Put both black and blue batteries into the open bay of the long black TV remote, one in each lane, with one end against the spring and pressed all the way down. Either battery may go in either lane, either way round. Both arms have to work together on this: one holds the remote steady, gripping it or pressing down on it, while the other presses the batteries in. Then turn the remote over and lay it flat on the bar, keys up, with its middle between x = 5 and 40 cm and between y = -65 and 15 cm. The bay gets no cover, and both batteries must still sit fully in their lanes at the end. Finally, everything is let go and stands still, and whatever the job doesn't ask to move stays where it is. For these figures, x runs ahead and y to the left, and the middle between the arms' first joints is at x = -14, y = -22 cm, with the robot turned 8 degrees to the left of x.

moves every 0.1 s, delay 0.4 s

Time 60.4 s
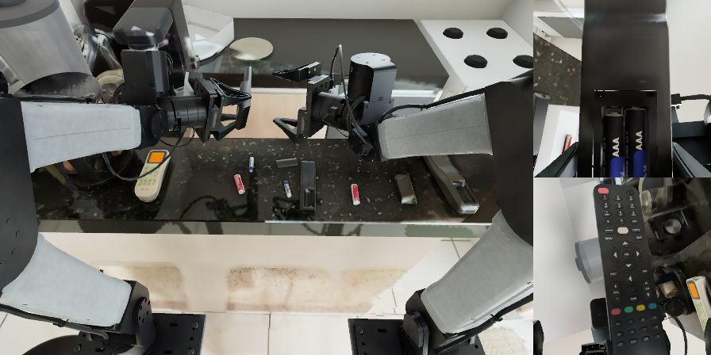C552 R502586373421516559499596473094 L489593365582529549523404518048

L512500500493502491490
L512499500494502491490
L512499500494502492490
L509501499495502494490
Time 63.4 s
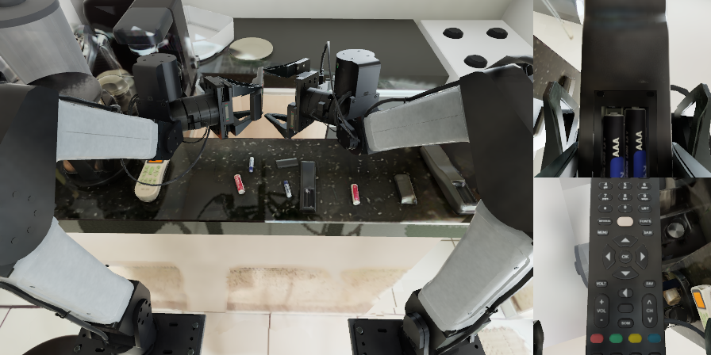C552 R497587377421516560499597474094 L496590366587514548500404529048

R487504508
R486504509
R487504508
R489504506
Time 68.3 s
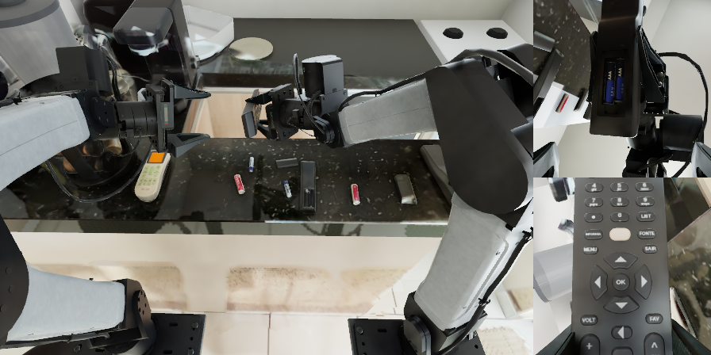C552 R487600377424535555517592464048 L470588352583532546514409538076

R488488502511497481490 L464493492514503524500
R489486503510498485490 L469496496512502520500
R487488504511497484490 L466496495512503522500
R487494503509498481490 L462497491509502523500
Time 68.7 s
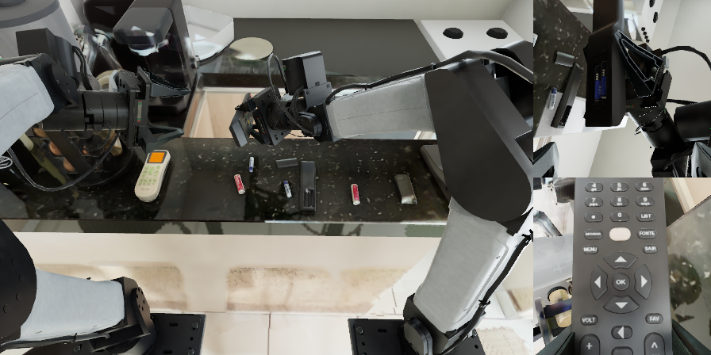C552 R483603374429546553534589468048 L461583349578541547531409528076

R489495504508498485490 L468498494509502520500
R487499504508498483490 L466497493509502522500
R488508503506498479490 L463497489507502523500
R489507503505499483490 L468497492506501519500
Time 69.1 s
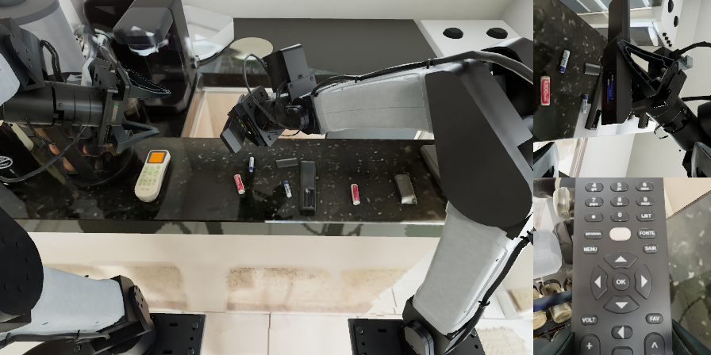C552 R479604372436556553550582473048 L452581346571551549547415522076

R488506503506498482490 L466498491506502521500
R488507503506498479490 L462498487505502522500
R489504505506499483490 L468498490504501519500
R488505504506498482490 L467497489505502520500
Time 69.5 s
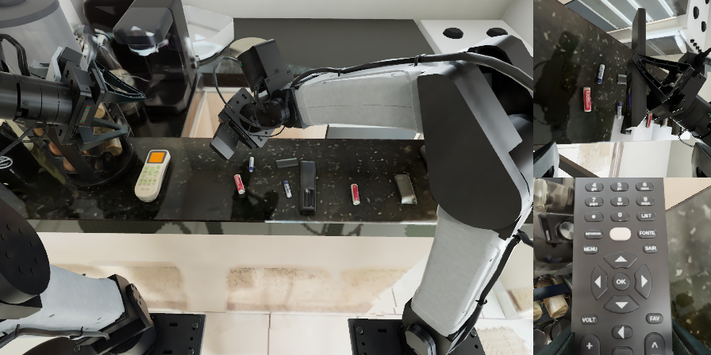C552 R474606369445565553565573478048 L441579343560561552563424516076

R489507503505499479490 L464497486504502521500
R490505505505499484490 L469497488504501518500
R488506503506498482490 L476498490503502516500
R489508502505498479490 L480498490502501513500
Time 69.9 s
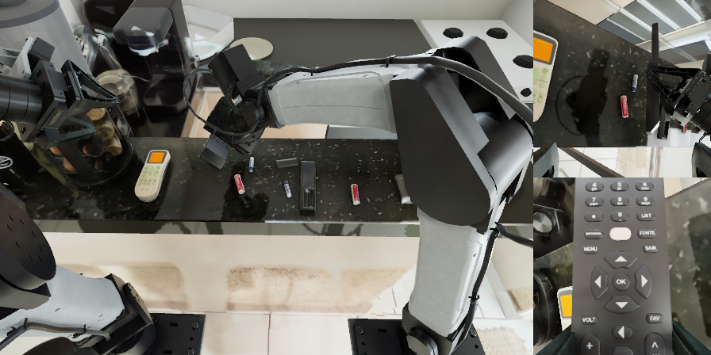C552 R470611367456573552578560482048 L431577340548569555577437512076

R485510501506498475490 L484497492501501510500
R482512500506497474490 L491497494500500506500
R484513501506498474490 L496498495500500504500
R485514502507498474490 L497499495
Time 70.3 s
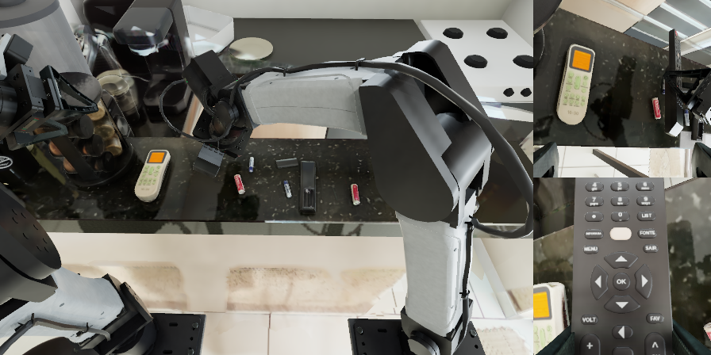C552 R467615364469579553588544485048 L422576337537573557586450509076

R488520504507499478490 L498499496
R491523505507499482490 L498499496
R497520505506500486490 L499498496
R501517506505500491490 L499498497
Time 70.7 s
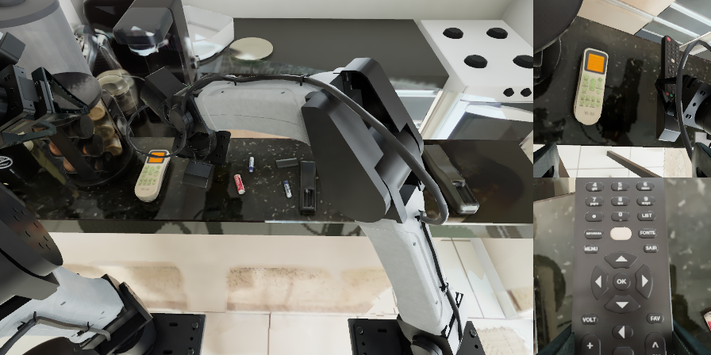C552 R461622360489585552598519490048 L419576336533575558589455508076

R502514507504500495490 L500498498
R501513507504500496490 L500498499
R504518504502500495490
R506519502501500494490
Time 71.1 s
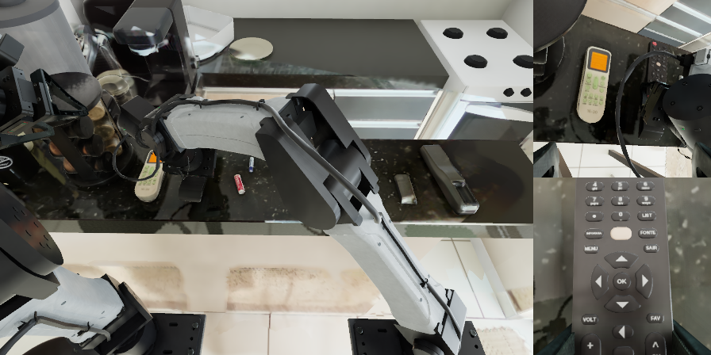C552 R458630359502584555600503493048 L419576336532576557589456509076

R506519501500500494490
R505518501501500495490
R504518501501500496490
R505517501501500495490
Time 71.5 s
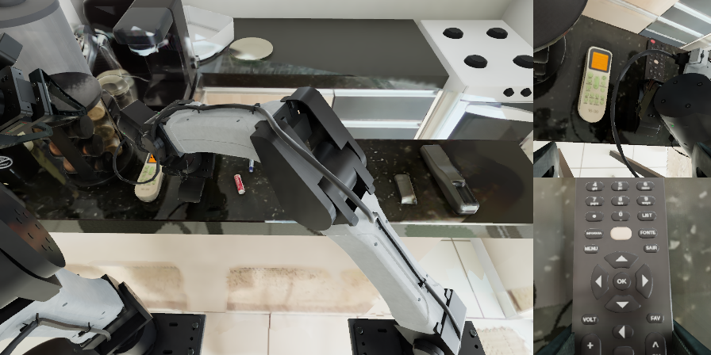C552 R457632361501582557600504492048 L419576335531576558590456509076

R505515501501500495490
R505514501501500495490
R505513501501500495490
R505512501501500495490
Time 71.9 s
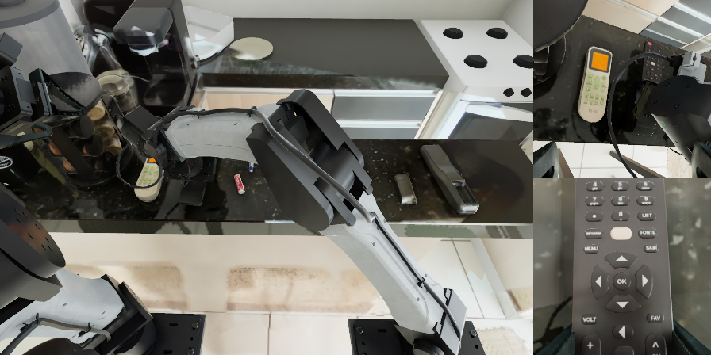C552 R457635361502582557600503492048 L419576335531576558590456509076

R505511501501500496490
R505510501501500496490
R505509501501500495490
R503507501501500496490
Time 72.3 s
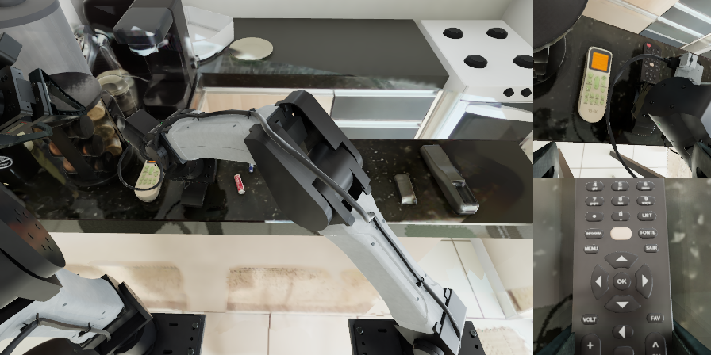C552 R457636361502582557600503492048 L419575335531576558590456509076

R502504501
hold
hold
hold
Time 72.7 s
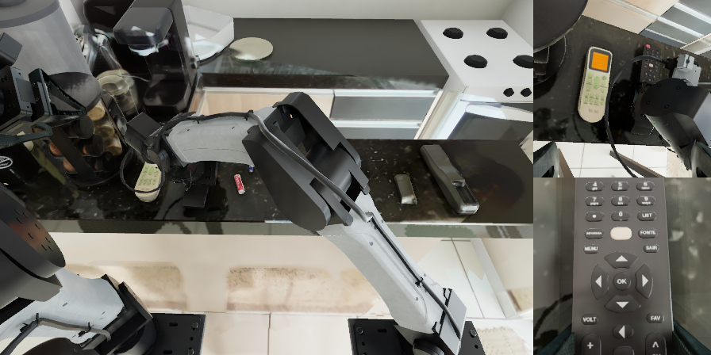C552 R458638361504582558600501492048 L419575335531576558590456509076

hold
R499500500499500500538
R499500500499500500538
R498500500500500501529
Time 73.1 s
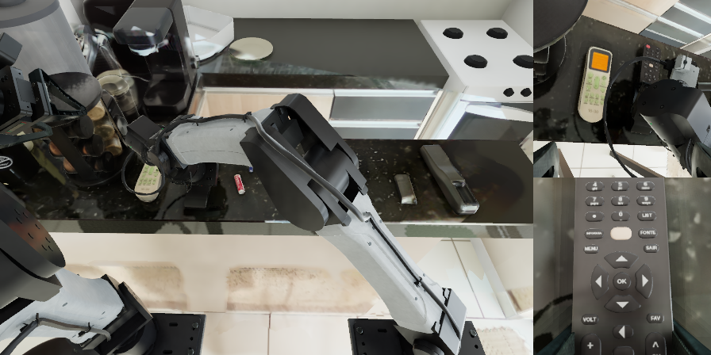C552 R459639361505581559600499492048 L419575335531576558590456509076

hold
hold
hold
hold
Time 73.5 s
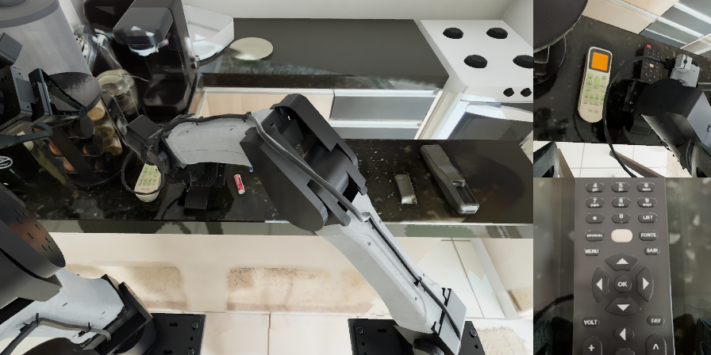C552 R459639361506581559600499492083 L419575335531576558590456509076

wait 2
R499498499
R500495499
R499489500
R498483501
R497474502
R496468503
R499460499
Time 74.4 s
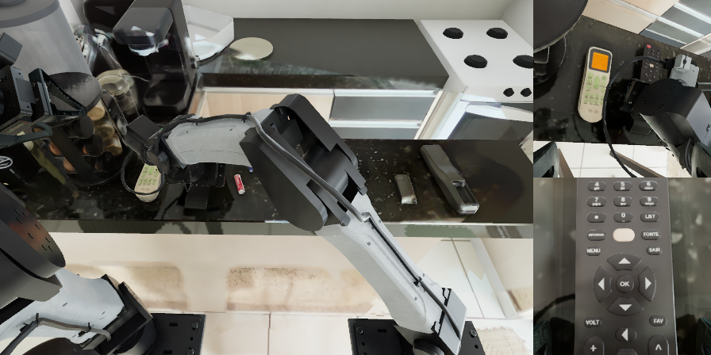C552 R459639361505581558600499492084 L419575335531576558590456509076

R501452496
R507442487502500503500
R510428480503500506500
R510430480504500507500
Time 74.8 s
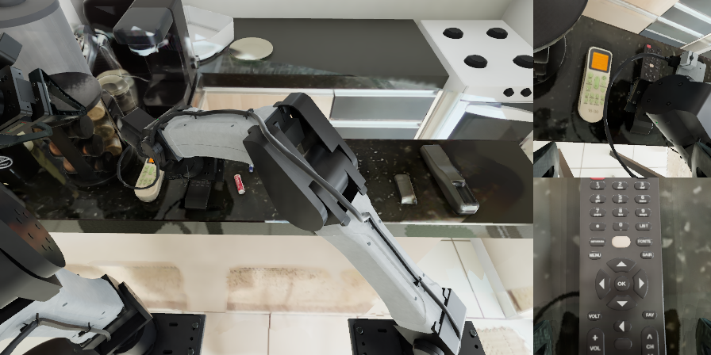C552 R459635361507582557600497492084 L419575335531576558590456509076

R511444481504501506500
R509469488502501503500
R508486493
R507490497
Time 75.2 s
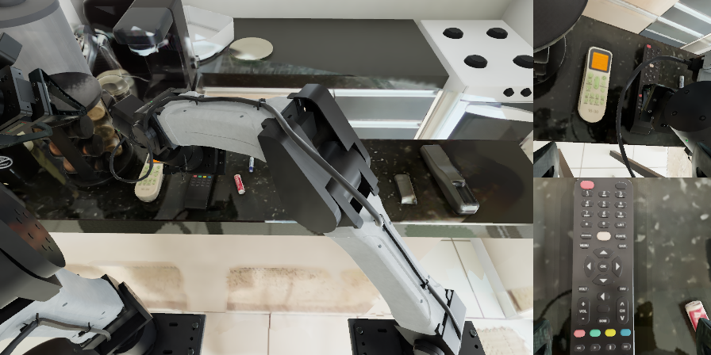C552 R462623356508582556600495494084 L419575335531576558590456509076

R507489497
R506488497
R506488498
R504487499502502502500
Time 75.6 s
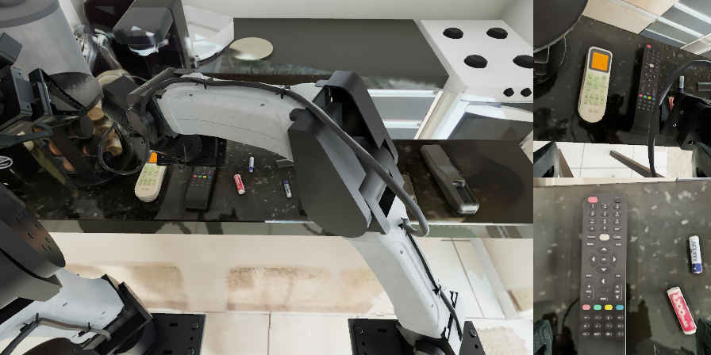C552 R463614353505582558600498495084 L419575335531576558590456509076

R503488500502502502500
R502493500
R501498501
R501501501
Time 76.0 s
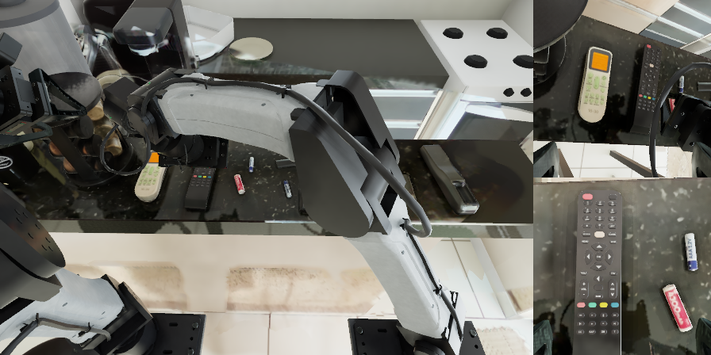C552 R464614353505582557600498494084 L419575335531576558590456509076

hold
hold
hold
hold
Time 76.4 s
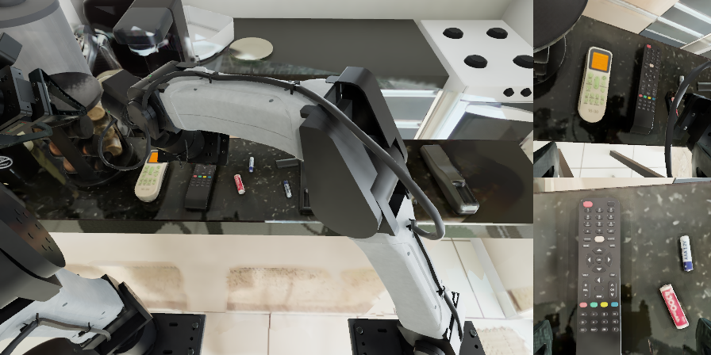C552 R464611352505581558600500493084 L419575335531576558590456509076

hold
hold
hold
hold
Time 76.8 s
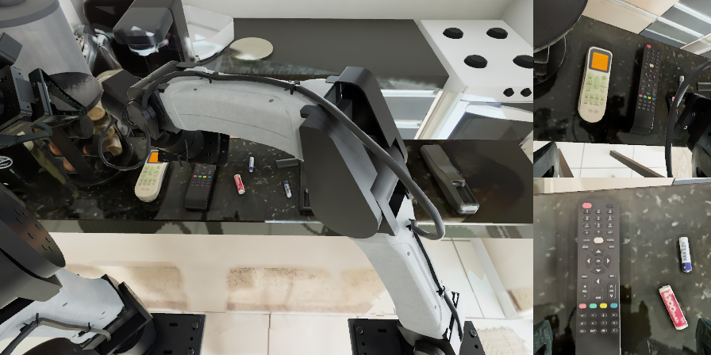C552 R464611353505581558600499492084 L419575335531576558590456509076

hold
hold
hold
hold
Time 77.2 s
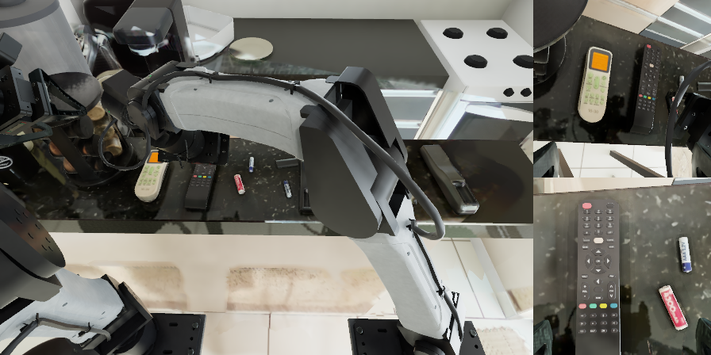C552 R464611353505581558600499492084 L419575335531576558590456509076

done
